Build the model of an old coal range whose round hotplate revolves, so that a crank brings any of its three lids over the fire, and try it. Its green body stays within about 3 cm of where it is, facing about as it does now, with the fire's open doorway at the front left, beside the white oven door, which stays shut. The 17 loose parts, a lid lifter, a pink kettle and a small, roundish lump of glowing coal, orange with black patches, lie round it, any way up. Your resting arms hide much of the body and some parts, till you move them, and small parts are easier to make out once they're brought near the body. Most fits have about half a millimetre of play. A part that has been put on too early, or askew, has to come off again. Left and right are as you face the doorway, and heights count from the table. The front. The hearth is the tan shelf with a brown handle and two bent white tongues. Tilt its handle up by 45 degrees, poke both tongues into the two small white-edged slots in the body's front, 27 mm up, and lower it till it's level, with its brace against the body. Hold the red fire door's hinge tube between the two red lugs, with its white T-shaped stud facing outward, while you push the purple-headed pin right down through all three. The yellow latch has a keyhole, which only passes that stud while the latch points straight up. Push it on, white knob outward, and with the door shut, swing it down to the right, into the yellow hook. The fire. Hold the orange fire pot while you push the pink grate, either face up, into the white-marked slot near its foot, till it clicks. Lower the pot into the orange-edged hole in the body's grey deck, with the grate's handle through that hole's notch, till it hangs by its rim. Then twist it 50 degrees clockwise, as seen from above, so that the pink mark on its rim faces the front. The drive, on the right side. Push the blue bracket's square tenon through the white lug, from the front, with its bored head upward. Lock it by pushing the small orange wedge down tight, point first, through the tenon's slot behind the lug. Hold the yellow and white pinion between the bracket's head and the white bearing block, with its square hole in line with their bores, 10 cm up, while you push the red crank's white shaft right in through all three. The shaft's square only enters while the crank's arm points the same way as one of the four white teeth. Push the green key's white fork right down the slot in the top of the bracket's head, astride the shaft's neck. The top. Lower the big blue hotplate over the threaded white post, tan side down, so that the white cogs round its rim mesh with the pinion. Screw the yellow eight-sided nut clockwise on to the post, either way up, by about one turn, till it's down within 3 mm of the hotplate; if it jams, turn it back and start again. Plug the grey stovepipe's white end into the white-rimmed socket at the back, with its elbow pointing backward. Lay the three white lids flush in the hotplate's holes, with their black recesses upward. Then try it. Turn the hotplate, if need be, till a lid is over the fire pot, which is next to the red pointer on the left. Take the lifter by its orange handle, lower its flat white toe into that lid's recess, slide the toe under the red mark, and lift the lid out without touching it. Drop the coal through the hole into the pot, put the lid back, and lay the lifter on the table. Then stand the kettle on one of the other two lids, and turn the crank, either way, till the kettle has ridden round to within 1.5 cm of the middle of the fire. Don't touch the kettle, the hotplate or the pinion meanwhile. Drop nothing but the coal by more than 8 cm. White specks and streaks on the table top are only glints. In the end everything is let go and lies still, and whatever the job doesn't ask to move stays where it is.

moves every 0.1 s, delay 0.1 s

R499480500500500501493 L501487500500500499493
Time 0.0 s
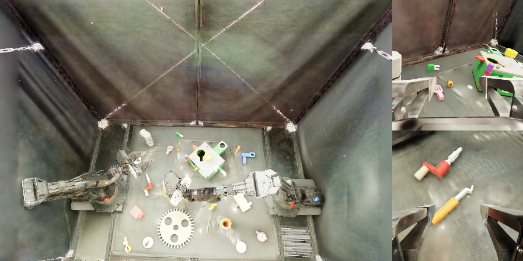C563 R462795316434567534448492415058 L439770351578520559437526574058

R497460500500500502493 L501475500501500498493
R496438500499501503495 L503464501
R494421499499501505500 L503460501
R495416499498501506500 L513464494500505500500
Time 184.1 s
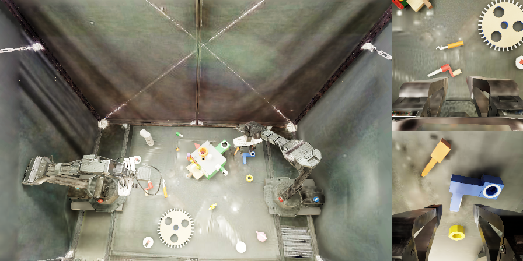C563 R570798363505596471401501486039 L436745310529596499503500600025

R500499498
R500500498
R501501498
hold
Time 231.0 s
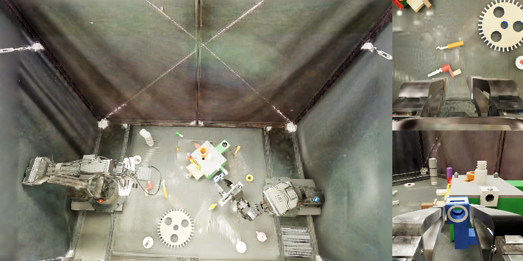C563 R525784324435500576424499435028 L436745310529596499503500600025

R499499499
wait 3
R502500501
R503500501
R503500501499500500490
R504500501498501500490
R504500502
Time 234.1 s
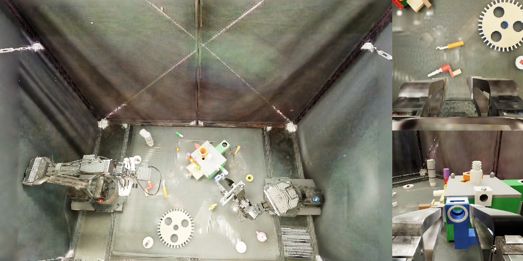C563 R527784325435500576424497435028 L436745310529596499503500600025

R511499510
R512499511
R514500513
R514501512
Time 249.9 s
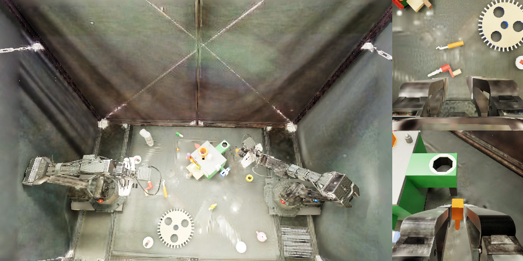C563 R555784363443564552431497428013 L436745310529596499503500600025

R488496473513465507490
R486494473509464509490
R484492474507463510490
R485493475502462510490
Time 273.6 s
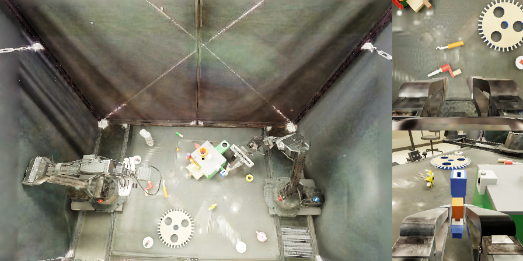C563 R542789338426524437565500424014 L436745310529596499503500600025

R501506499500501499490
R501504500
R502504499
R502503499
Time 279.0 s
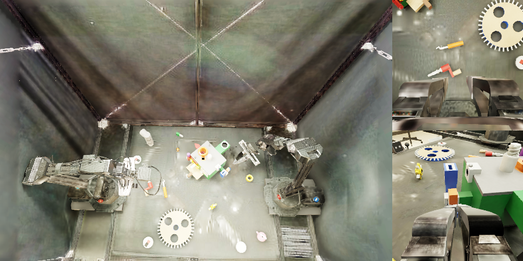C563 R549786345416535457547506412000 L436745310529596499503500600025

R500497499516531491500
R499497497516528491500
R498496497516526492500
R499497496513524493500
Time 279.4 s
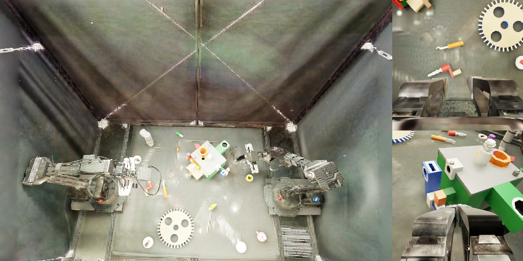C563 R548783345412548499515525404000 L436745310529596499503500600025

R499498496510523493500
R498497498504521493500
R496495499500520494500
R495498498495521492500
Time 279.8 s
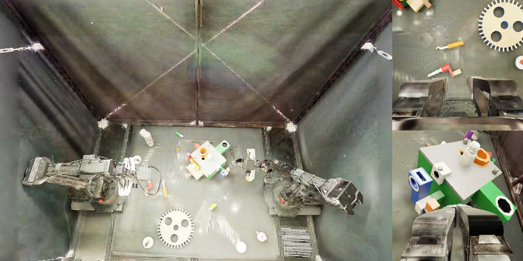C563 R546779345419552528493538408000 L436745310529596499503500600025

R495501495490522489500
R494503499490520489500
R496507497488515488500
R496513496482519484500
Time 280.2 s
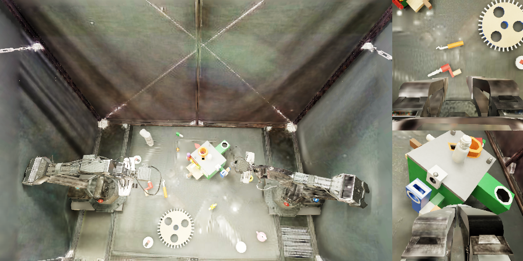C563 R544778343433562541475532409000 L436745310529596499503500600025

R495515494477524481500
R494513491476524479500
R495512493475524478500
R496512495475525479500
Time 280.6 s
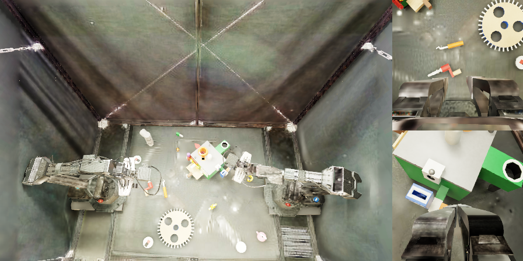C563 R543781341459584537454517413000 L436745310529596499503500600025

R497511495474524479500
R498510497474523480500
R499508498476521483500
R500506498478518485500
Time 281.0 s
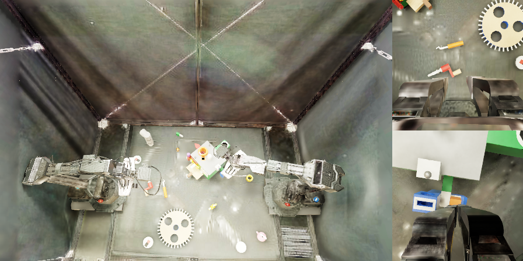C563 R542784339489598516433504426000 L436745310529596499503500600025

R501504500486511491500
R500503501494505496500
R499503502
R499503502
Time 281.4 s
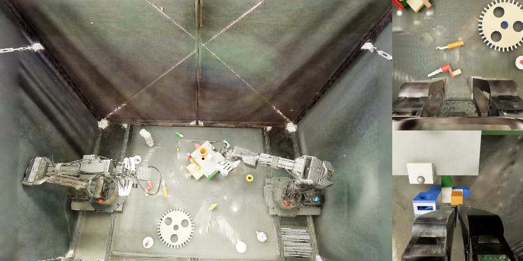C563 R542784338499600502425500434000 L436745310529596499503500600025

R499503502
R499502502
R500501502
hold
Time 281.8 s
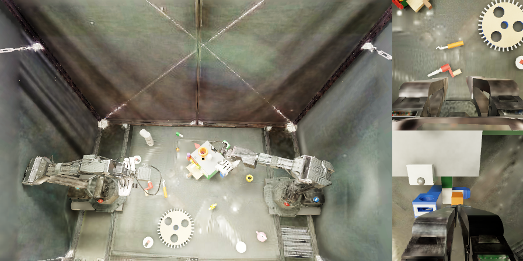C563 R542785339499600501424500434000 L436745310529596499503500600025

R502505501500500498500
R503510499499500497500
R503511500
R503511500
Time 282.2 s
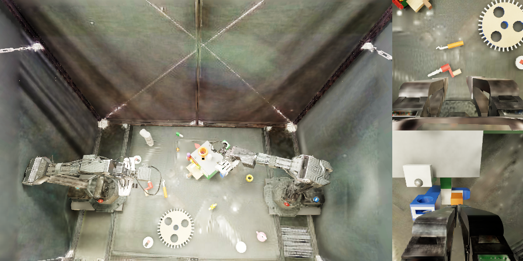C563 R542787339501600501424501434000 L436745310529596499503500600025

R504511499
R505511498
R505508498500499500500
R504506498
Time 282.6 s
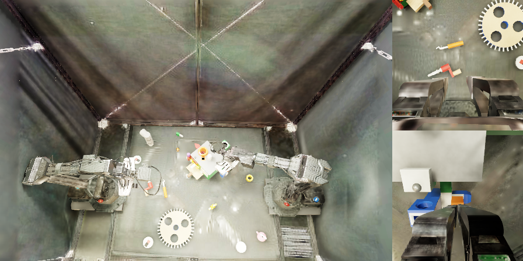C563 R542788339500600501424501434000 L436745310529596499503500600025

R505505498
R505505498
R505505498
R505505498
R506505498
R506505498
R505505498
R505505498
R505505498
R505505498
R505505498
R505505498
R505505498
R506505498
R505505498
R503499499500500500500
R500493500500500501500
R499483501
R498473502
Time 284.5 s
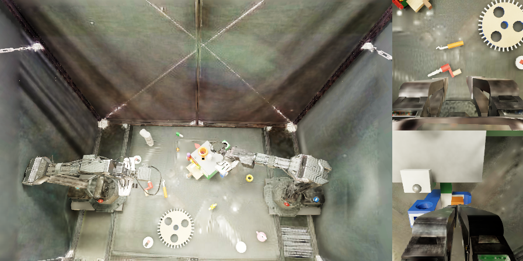C563 R541788339500600501424501434000 L436745310529596499503500600025

R499470501
R502472500500500500500
R502481500
R501489500
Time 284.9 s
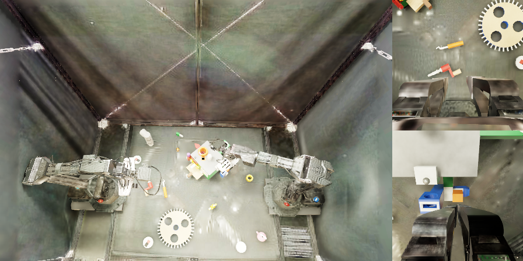C563 R541780339501600501424501435000 L436745310529596499503500600025

R501494501
R501495501
R501495501
R501495501
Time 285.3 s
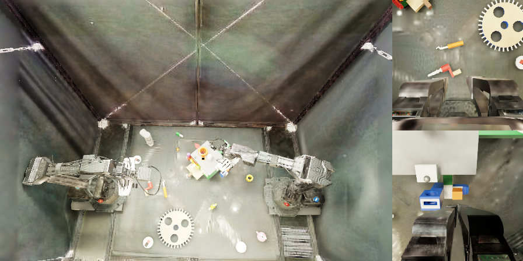C563 R542779339502600501424502435000 L436745310529596499503500600025

R500497500
hold
hold
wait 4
R498499491497508505526 L499517504504510501516
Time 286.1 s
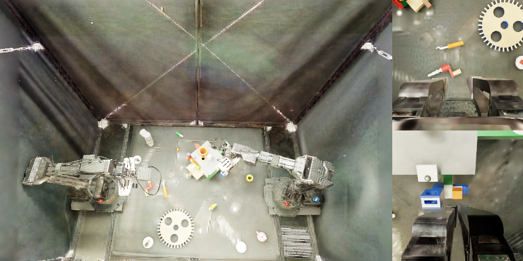C563 R542778339501600501424501435000 L436745310529596499503500600025

R496499482493516510526 L498535507507520501516
R494502471488524512518 L498556513510529504509
R493505466484530513500 L498567516512534506500
R491506463482532512500 L498571516511536508500
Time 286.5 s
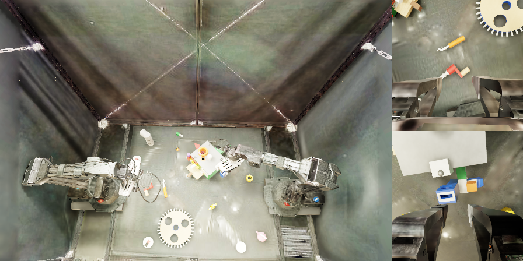C563 R539777333487599493413486453025 L436758312527596501531490594040

R490507462480533511500 L496571516510537509500
R490509462478533508500 L495570516508536511500
R490510460477532507500 L495569516507536512500
R490511459477531504500 L496559513505532511500
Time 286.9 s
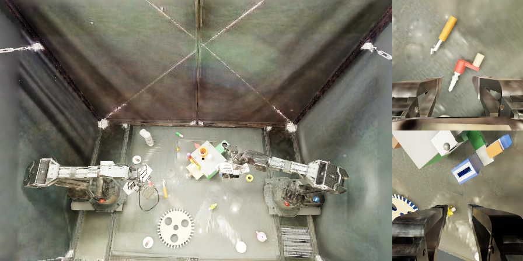C563 R535778321467592480406466498025 L435782318516599503573486566041

R491513459476531502500 L498550512503528509500
R492520460475531497500 L499529508501516505500
R493525461474530494500 L497513503500506503500
R495530465475530491500 L496505501
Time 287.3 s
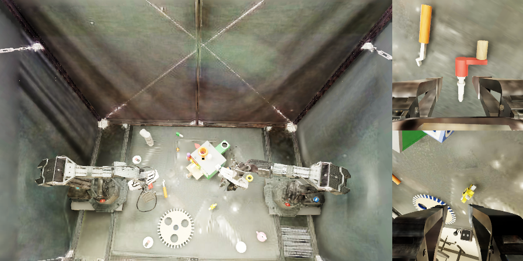C563 R530780308454584470416469544025 L436797322508600504591491540041

R497533468476531489500 L496503500
R498530477479528489500 L496502500
R498527483483524489500 L496502499
R501520491490514492500 L496502500
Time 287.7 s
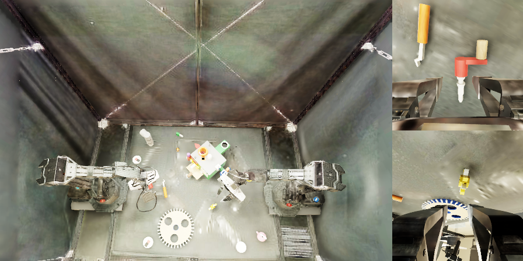C563 R527787299449579466437492577025 L436797322507600503591492540041

R504515494495506495500 L498501500
R507512496498502496500
R507512496498501496500
R507512496498500496500
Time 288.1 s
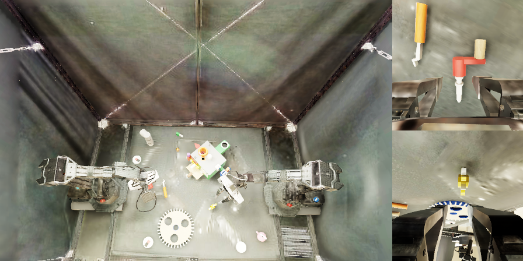C563 R526789298447578466444498583025 L435798322507600503591492540041

R507511496499500496500
R506509497499499497500
R504505498
R502503499
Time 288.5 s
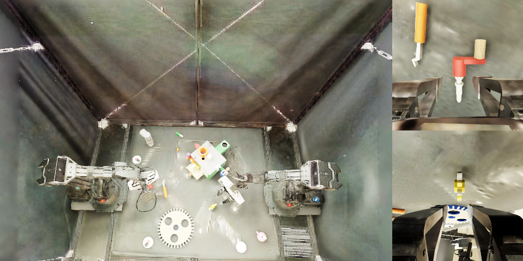C563 R527791297450579465444501583025 L435798322507600503591492540041

hold
hold
hold
hold
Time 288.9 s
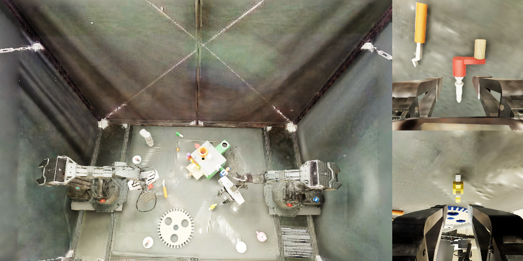C563 R527792297450579465444501583025 L435798322507600503591492540041

R495506498 L498509500
R491513496 L497518500500500501500
R487518492 L497525501
R484519490 L499527501
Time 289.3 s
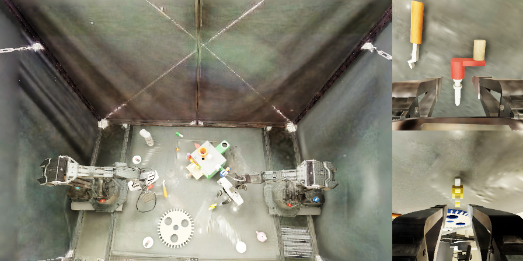C563 R527795296451580464443502582025 L434801322507600503591493540041

R486512491 L502521501
R488506494 L505513501500500498500
R490500497 L504506501
R493497499 L501503501
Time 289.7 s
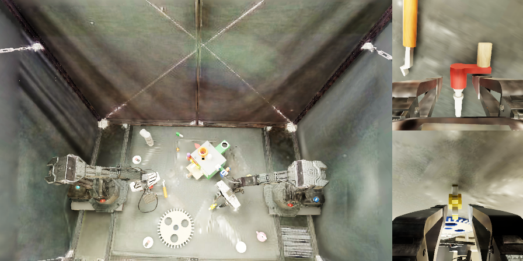C563 R524801293452580464443503582025 L436807322508600503591492540041

R493495500 L499502500
R495496500 L499502499
R494495500 L499502499
R494495500
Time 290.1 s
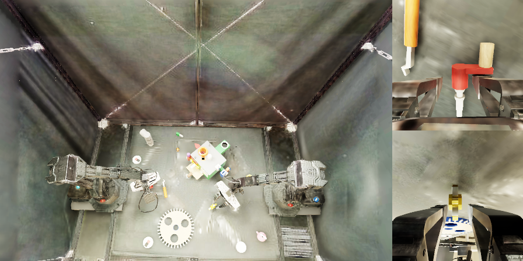C563 R524801293451580464444502583025 L436808322508600503591491540041

R496496500
R498498499
hold
hold
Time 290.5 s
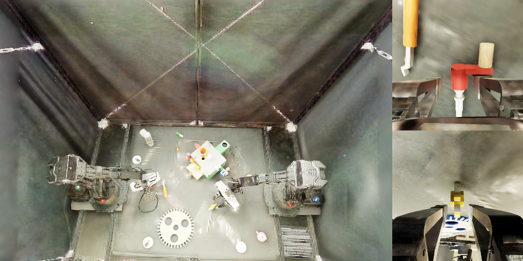C563 R523800293451579465443502582025 L436808322508600503591491540041

R499499500500501500475 L500500500500500501460
R499499500500501500475 L500500500501500501460
R499499500500500500488 L501499500501500500475
R500499500500500500494 L501499500500500500480
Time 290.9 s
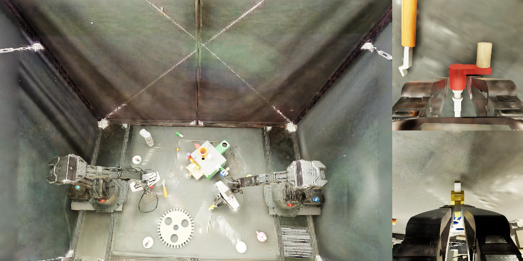C563 R522800293450579465443501582007 L435808322507600503591492540022

R500499501500501500494 L501499500500499500480
R500499501500501500494 L501499500500500500480
R499487500500500501494 L503489500500500498490
R497474500500500502494 L506477501500500497490
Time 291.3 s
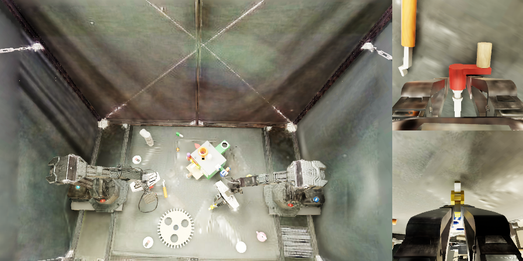C563 R522800293451580465444501583007 L435808322507600504591492540022

R498460508501497504494 L510471492499503490490
R502453515503495504494 L511471483498507485490
R506450534506494502494 L526474472496511477490
R510451547508495501494 L538477464495514471490
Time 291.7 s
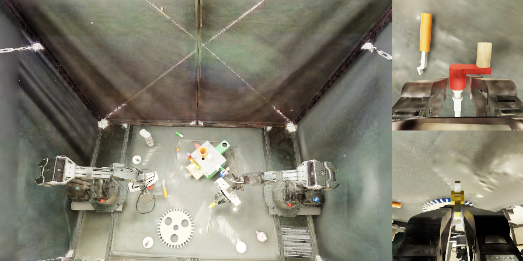C563 R522787296449578464441499581007 L439799319519598501592481536022

R512455559511496497494 L555482467496512471490
R513460563512497493494 L566486471496508473490
R514472567513498486494 L572489479498505476490
R515481569513499482494 L576487483500502476490
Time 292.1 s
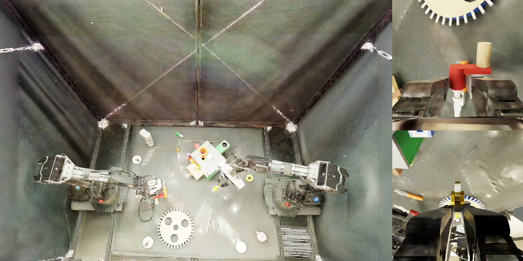C563 R526771315456585471437493577007 L457794307549587492586454523022

R514495561511499479494 L577487487503500477490
R514504551508499478494 L578488489505498477490
R509506530505499485494 L572488492506497479490
R504504515502500493494 L552490496506496485490
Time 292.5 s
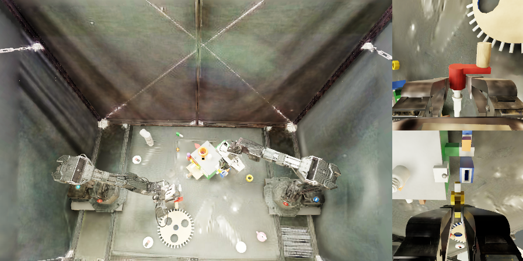C563 R531769334477595481434499575007 L482792302569572493571433519022

R500501507 L553491498506493485490
R500501505 L564491500508490482490
R500501504 L574489501511489479490
R500502503 L575488503514487478490
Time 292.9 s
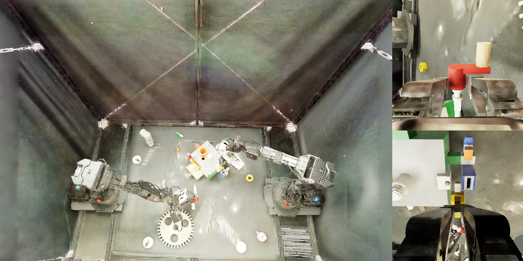C563 R531769336481596482434501575007 L503791302581558506557419515022

R500501503 L574487506515485478490
R500500502 L569487509514483478490
L564485511512482479490
L556485514510481480490
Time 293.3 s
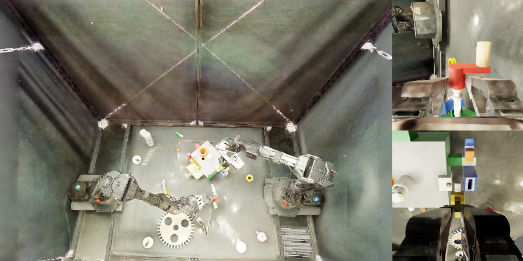C563 R531769336481596482434501575007 L527791304589535529534406506022

L549484515509481481490
L541483519507480482490
L535482521505480482490
L526478523503482484490
